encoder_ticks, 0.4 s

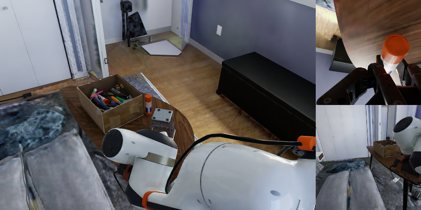R joints -21 -45 60 -162 -3 128 103, 320 53 30, 17 -62 -76, 96 29 -2, 26. Camera -141 433 739, 63 -47 -62, -59 -80 1
1804,1539,2733,202,2016,3500,3220,26

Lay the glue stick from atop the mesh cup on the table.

1752,1562,2808,226,2003,3511,3279,0
